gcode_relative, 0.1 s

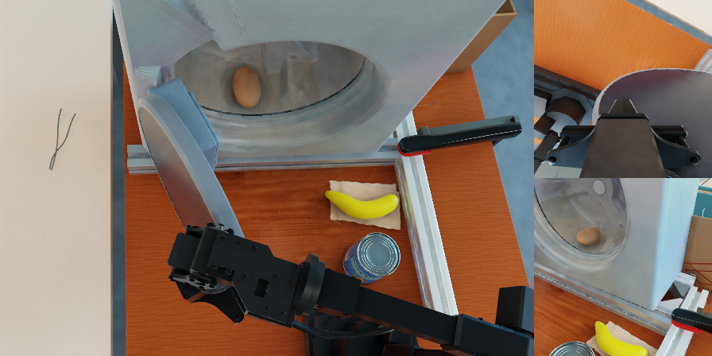R 91 220 256, 4 -9 -100, 91 42 0, 0. Camera 3 250 817, 34 -15 -93, -6 -99 14

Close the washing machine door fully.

G91 G1 X10.4 Y-18.0 Z0.1 A-0.7 B-0.8 C4.4 S0.0
